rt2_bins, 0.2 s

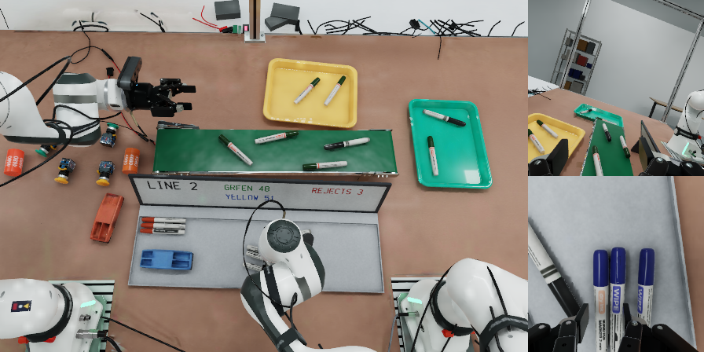R 142 -44 46, 2 3 -100, -96 27 -1, 40. L 542 172 263, -3 -100 1, -94 3 34, 76. Camera 7 3 1092, 34 -3 -94, -1 -100 3

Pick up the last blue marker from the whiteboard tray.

0 125 150 128 126 122 128 21 128 94 130 129 128 128 37
